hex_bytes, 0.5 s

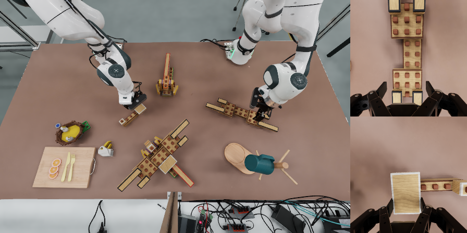R -278 870 404, -2 100 0, -71 -2 -70, 64. L 493 847 327, 1 100 -1, 37 1 93, 89. Camera 939, -2 94 34, 100 2 0

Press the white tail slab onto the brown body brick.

8067FC80A800800800BD9800800800800800800000
